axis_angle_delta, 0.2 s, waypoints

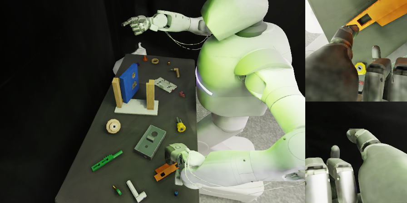R 562 -269 422, 50 83 23, -72 25 65, 28, tips -51 -72 199, -47 -106 197, -29 -73 101, -9 -76 96, 11 -84 87. L 271 346 56, 6 -8 -99, 59 -80 10, 42, tips -48 71 197, -47 122 197, -23 80 98, -2 81 92, 15 86 84. Camera 364 727 826, 4 -70 -72, -100 -5 0

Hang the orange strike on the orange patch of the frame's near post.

right position: 0.0 0.0 0.0; rotation: 0.99 -0.07 -0.15 0.1; gripper: 3.0; thumb: 0.0 0.0 0.0; index: 0.0 0.0 0.0
left position: -0.2 0.2 -0.1; rotation: 0.70 0.41 -0.59 0.1; gripper: 4.4; thumb: 0.0 0.0 0.0; index: 0.0 0.0 0.0; middle: 0.0 0.0 0.0
